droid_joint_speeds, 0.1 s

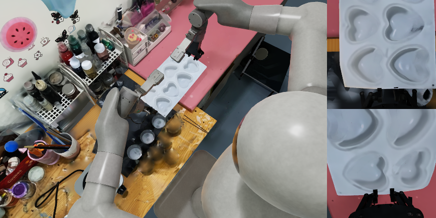R joints 93 62 -109 -80 12 14 73, 445 -382 47, 0 4 -100, 100 3 0, 21. L joints -71 16 83 -79 -30 53 -47, 439 -77 39, 3 -42 -91, -100 -6 -1, 21. Camera 144 181 939, 25 -30 -92, -77 -64 0

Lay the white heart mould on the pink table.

[0.04, 0.32, -0.07, 0.28, -0.17, -0.53, 0.04, 0.71, 0.24, -0.57, -0.17, 0.31, -0.03, 0.01, 0.35, 0.71]
